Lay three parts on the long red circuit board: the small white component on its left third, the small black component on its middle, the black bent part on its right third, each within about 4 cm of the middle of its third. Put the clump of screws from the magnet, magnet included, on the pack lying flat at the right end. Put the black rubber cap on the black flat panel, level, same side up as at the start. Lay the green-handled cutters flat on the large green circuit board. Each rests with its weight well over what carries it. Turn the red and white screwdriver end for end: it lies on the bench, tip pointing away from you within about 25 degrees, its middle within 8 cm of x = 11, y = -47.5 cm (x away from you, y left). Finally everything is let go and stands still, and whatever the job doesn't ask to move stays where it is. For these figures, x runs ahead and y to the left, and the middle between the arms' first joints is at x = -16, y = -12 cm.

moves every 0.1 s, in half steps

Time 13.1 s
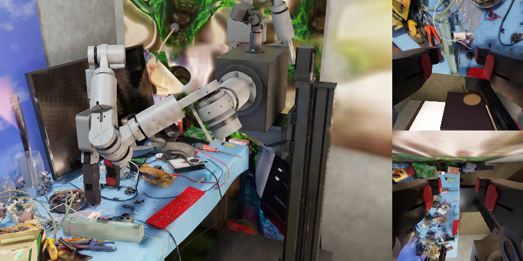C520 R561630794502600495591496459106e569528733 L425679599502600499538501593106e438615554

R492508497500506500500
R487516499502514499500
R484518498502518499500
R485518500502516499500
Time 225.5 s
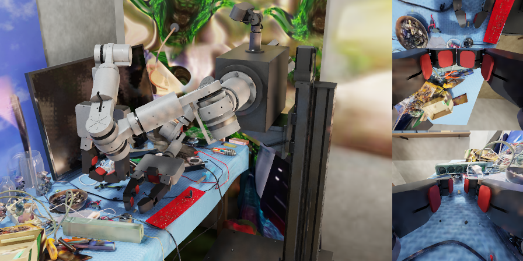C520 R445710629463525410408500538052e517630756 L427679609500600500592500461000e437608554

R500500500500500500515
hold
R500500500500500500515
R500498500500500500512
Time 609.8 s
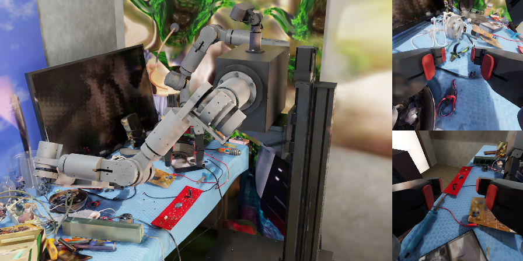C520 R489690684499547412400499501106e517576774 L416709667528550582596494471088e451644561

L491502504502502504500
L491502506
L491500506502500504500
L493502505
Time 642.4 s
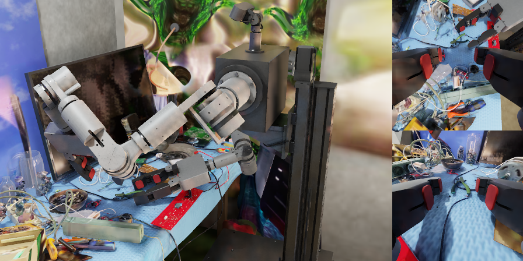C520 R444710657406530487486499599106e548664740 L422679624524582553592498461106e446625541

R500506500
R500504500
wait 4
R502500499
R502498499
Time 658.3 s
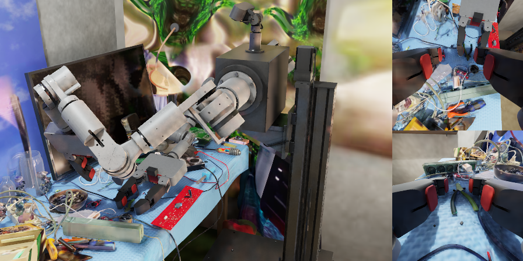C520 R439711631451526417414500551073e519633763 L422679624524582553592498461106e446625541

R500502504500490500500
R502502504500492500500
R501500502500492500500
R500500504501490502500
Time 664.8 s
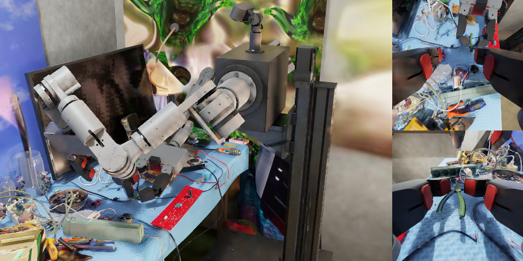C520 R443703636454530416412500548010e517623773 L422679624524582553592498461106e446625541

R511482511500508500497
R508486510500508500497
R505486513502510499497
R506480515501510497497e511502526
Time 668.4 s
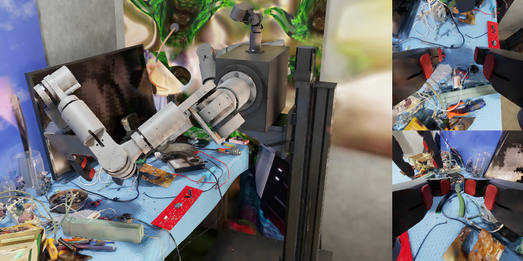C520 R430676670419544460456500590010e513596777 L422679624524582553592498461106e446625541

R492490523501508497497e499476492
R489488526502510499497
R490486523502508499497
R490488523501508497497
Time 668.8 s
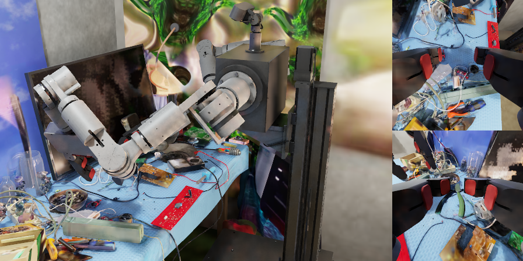C520 R429674675418546466461500592010e513592775 L422679624524582553592498461106e446625541

R490486523501510497497
R491488525501510497497
R494492517500506500497
R493494520500506500497
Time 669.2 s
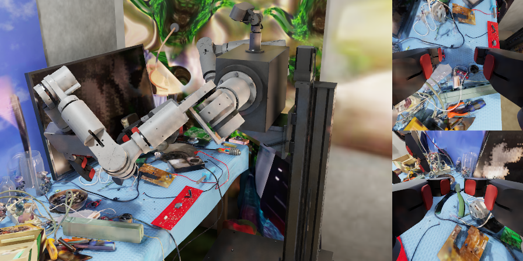C520 R427672680416546471467500594010e513590775 L422679624524582553592498461106e446625541

R495494524500508500497
R496496528500508500497
R492494529500508500497
R492494527499510498497
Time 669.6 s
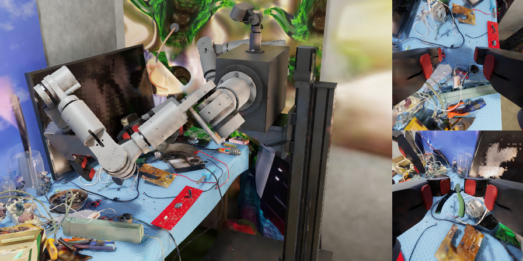C520 R426670685415547476472500596010e513589775 L422679624524582553592498461106e446625541

R493494526501510497497
R493494526502508499497
R495498519500506500497
R498498520500506500497
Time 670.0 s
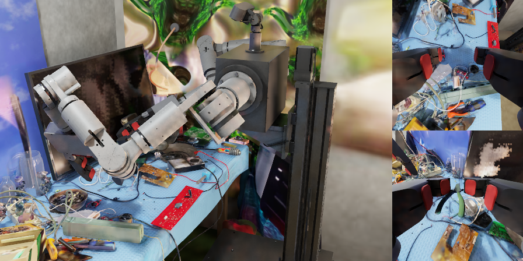C520 R424670690414547481478499598009e513588775 L422679624524582553592498461106e446625541

R497500525500508500497
R496500528500508500497
R494500528500508500497
R497500529500508500497
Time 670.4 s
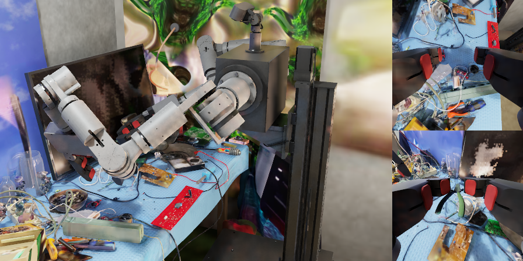C520 R424669695413547485483499598009e513588774 L422679624524582553592498461106e446625541

R497500529500508500497
R496500528500510500497
R498500520500508500497
R498500520498506501497
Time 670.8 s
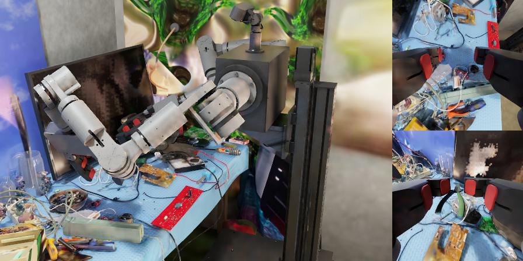C520 R423669701412547491490499599009e513588774 L422679624524582553592498461106e446625541

R497500525498506501497
R496500528500508500497e501492497
R497500529500508500497e500492496
R498500531500508500497
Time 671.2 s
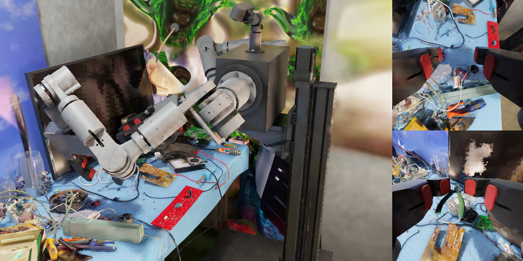C520 R423670706412547495494499600009e513588774 L422679624524582553592498461106e446625541

R496500528500508500497
R496500528500510500497
R498500522500508500497
R500498522500506500497
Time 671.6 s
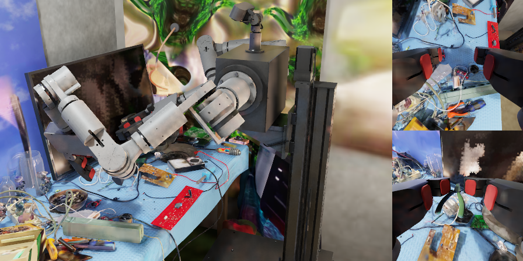C520 R422669712412547501501499600009e513587774 L422679624524582553592498461106e446625541

R502500525500506500497
R501500528500508500497
R501500528500510500497
R503500529500510500497
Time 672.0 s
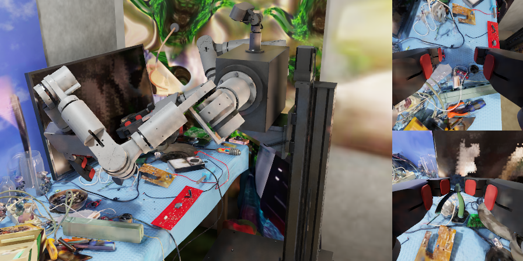C520 R422669718412547506507499600009e513588774 L422679624524582553592498461106e446625541

R503500529500508500497
R501500530500508500497
R501502519
R504502520499506498497
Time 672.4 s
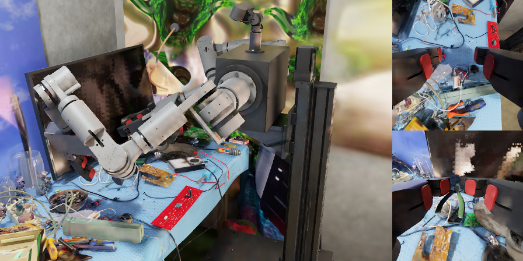C520 R422669722412547510511499599009e513588774 L422679624524582553592498461106e446625541

R504500526500508500497
R505500528500508500497
R505498528500508500497
R507500527500508500497
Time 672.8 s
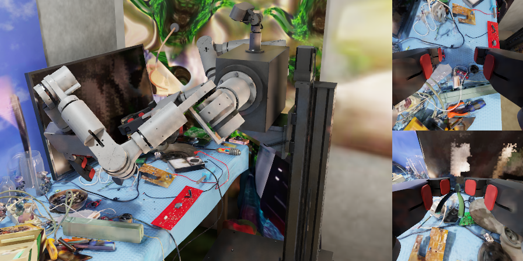C520 R423669728413547515516499599009e513588774 L422679624524582553592498461106e446625541

R507500527500510500497
R505500528500508500497
R505500522500506500497
R505500517498506501497
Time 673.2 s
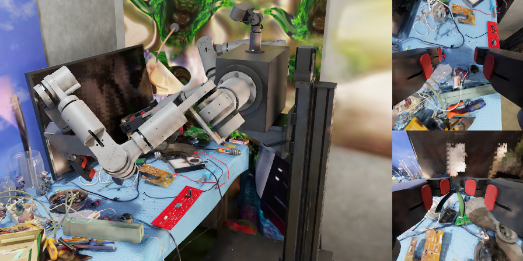C520 R425669733414547520522499598009e513589774 L422679624524582553592498461106e446625541

R506500526500508500497
R506500526500508500497
R506500526500508500497
R507502527500508500497
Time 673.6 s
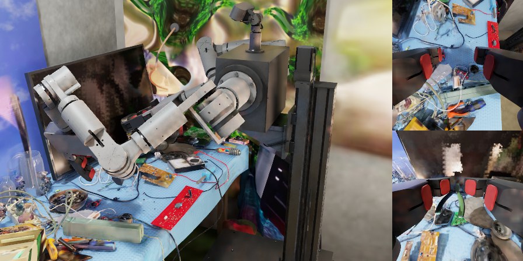C520 R426669739415547525528499596009e513589775 L422679624524582553592498461106e446625541

R508500529500508500497
R507500527500508500497
R505500522500506500497
R506500519500506500497
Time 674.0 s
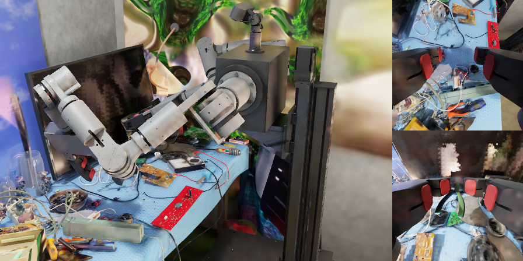C520 R427669744417547530533499594009e513590775 L422679624524582553592498461106e446625541

R510500524500508500497
R511500528500510500497
R511500526500510500497
R511500526500508500497
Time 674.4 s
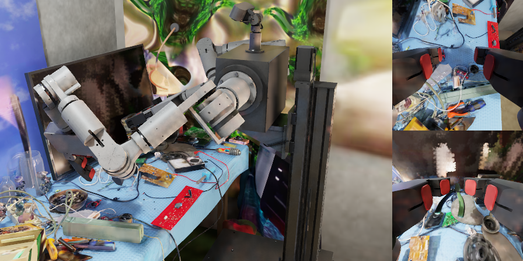C520 R429669750419547535539499592009e513590775 L422679624524582553592498461106e446625541

R512500525498508501497
R511500528498508501497
R508502520500506500497
R509500518500506500497
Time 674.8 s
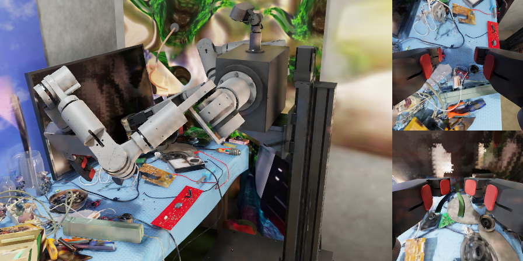C520 R432669754421547539544499590009e513591776 L422679624524582553592498461106e446625541

R513500521500508500497
R515500526500510500497
R514502524500508500497
R514500524500508500497
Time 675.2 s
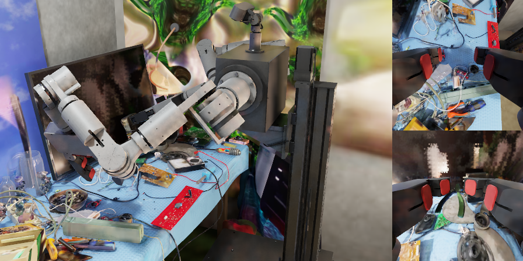C520 R434669760423547544549499587009e513592775 L422679624524582553592498461106e446625541

R514500524500508500497
R514500524500508500497
R511500517500506500497
R512500519500506500497
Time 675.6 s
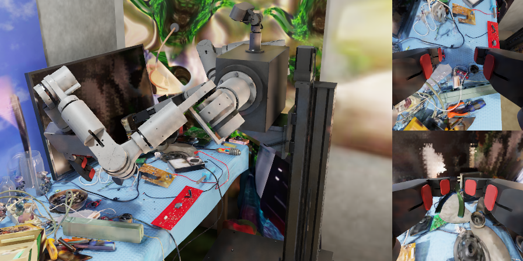C520 R437669764425547547553499585009e513593776 L422679624524582553592498461106e446625541

R515500522500508500497
R516500524500508500497
R516500524500508500497
R515502522500508500497
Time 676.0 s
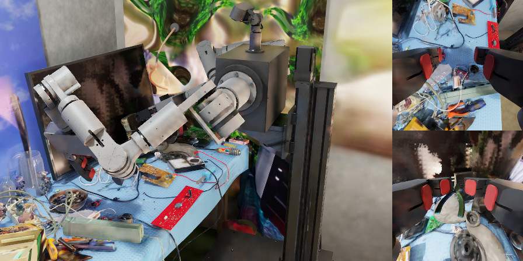C520 R440669768428547552558499581009e513594776 L422679624524582553592498461106e446625541

R514500524500510500497
R516500524500510500497
R512500519
R513502516500506500497
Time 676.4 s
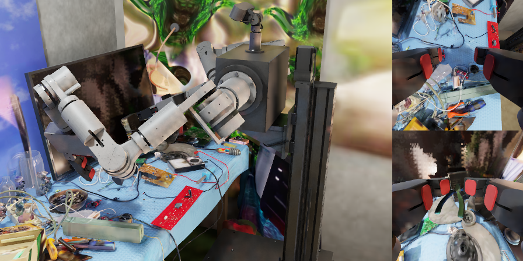C520 R443669773432547556563499578009e513595776 L422679624524582553592498461106e446625541

R516500517500508500497
R520500522499508498497
R520500522500508500497
R519500520500508500497
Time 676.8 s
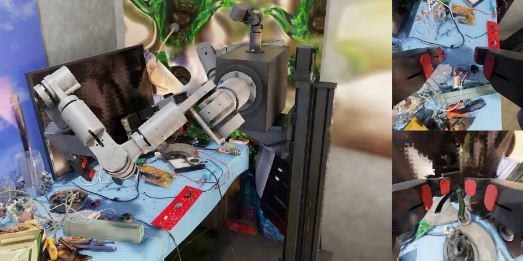C520 R447669777435547559567499574009e513595776 L422679624524582553592498461106e446625541

R520500522500508500497
R519500520498508501497
R513502516500506500497
R515500515500506500497
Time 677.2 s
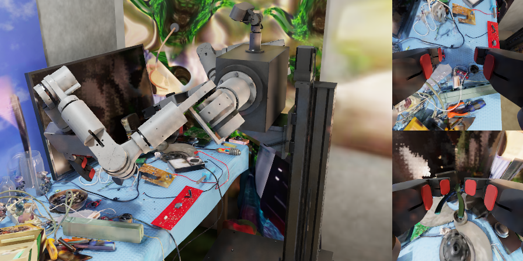C520 R451669781438547563571499571009e513596777 L422679624524582553592498461106e446625541

R519500516500508500497
R522500517500510500497e499488492
R522502517500508500497e499482492
R521498520500508500497
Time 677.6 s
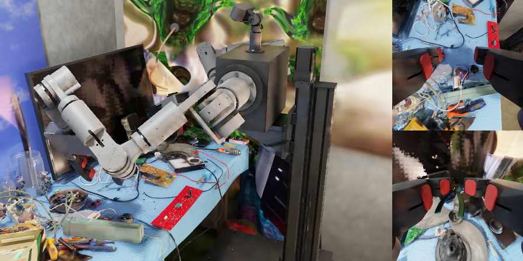C520 R455670785442548566575499566009e513595776 L422679624524582553592498461106e446625541

R521498520500508500497
R522500517500508500497
R516500513500506500497
R516500513500506500497e499480492
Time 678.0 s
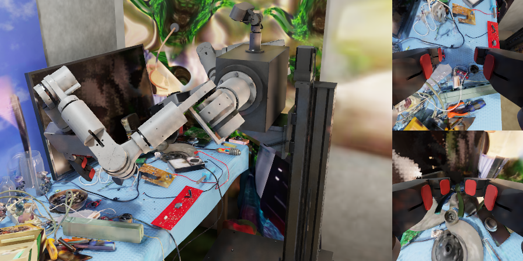C520 R459670788446547570579499562009e513595776 L422679624524582553592498461106e446625541

R521500515500508500497e498476490
R523498519500508500497
R522500517500508500497
R522500517500508500497
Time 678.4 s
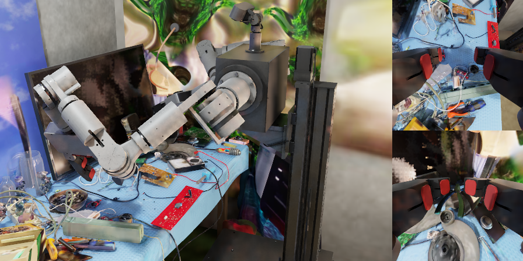C520 R463669791449547572582499558009e513593775 L422679624524582553592498461106e446625541

R522498517500508500497e500482494
R525500518500508500497e501476491
R516498513500506500497
R515500511500506500497
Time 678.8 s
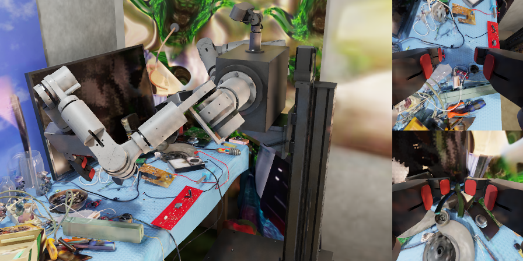C520 R468670795454548575585499553009e513590775 L422679624524582553592498461106e446625541

R523502514500508500497
R525502514500510500497e500486489
R525500514500510500497e499480487
R525500514500510500497
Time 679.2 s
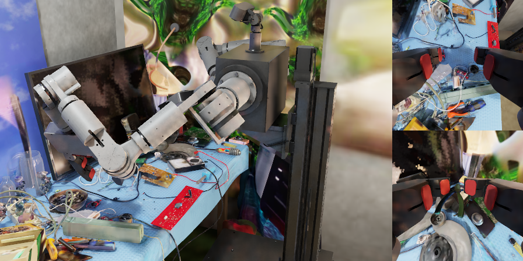C520 R473670798459548578588499547009e513588774 L422679624524582553592498461106e446625541

R525500514500510500497
R526502515500508500497
R525502514500510500497e501486491
R526502511500512500497e498482486
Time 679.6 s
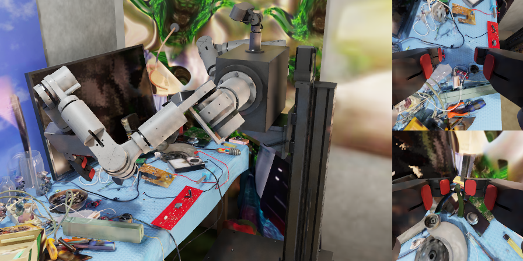C520 R479670801465548581592499540008e513588773 L422679624524582553592498461106e446625541

R525500509500512500497
R526500511500512500497
R526502511500512500497
R526502511500510500497
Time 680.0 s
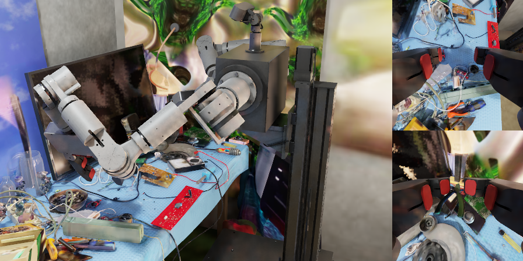C520 R484670803472547583595499532008e513587772 L422679624524582553592498461106e446625541

R517502506500506500497e501486491
R516502507500508500497e500484489
R520504511500510500497
R524506512500512500497
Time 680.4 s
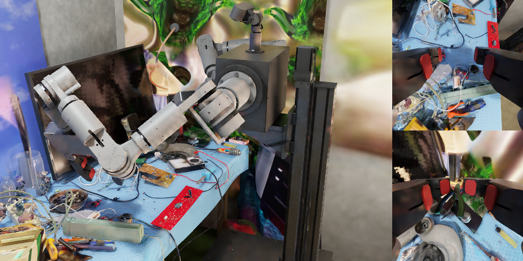C520 R488671805478548585597499526008e513586771 L422679624524582553592498461106e446625541

R525506514500512500497
R525506514500512500497
R525506514500512500497
R519508516500510500497
